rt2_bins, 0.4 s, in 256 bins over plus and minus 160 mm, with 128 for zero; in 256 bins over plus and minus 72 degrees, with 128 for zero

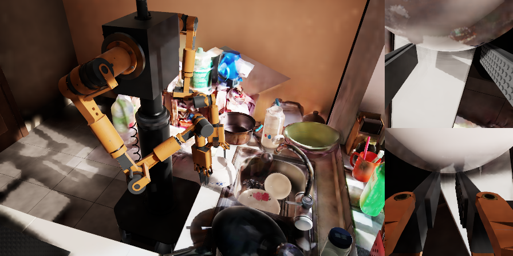R 294 -114 212, 10 1 -99, 94 -34 9, 16. L 309 66 198, 15 -9 -98, -97 -22 -13, 65. Base. Camera 536 -962 1105, -28 78 -56, 94 33 0

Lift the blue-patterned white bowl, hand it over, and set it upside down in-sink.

0 125 124 134 125 130 128 199 128 134 134 130 128 130 45 128 128 128
